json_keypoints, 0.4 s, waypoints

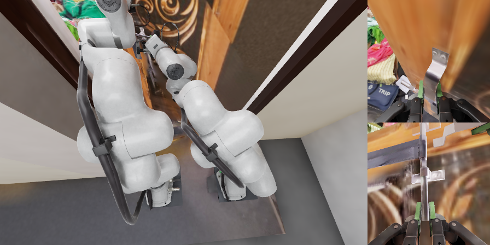R 654 209 1058, 91 31 -26, 31 -11 94, 16. L 705 339 1159, 81 15 -57, 19 -98 0, 21. Camera -87 120 1610, 41 -7 -91, -7 -100 4
{"right": {"points": [544.5, 171.0, 1089.5, 648.5, 210.7, 1041.4, 659.5, 206.6, 1075.0]}, "left": {"points": [607.9, 320.5, 1227.1, 708.6, 319.0, 1158.7, 700.8, 359.1, 1158.6]}}

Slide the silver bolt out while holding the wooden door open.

{"right": {"points": [485.9, 160.7, 1090.4, 590.2, 204.1, 1048.8, 596.7, 201.9, 1067.6]}, "left": {"points": [547.6, 330.7, 1224.2, 647.8, 343.7, 1158.7, 643.3, 363.1, 1158.6]}}
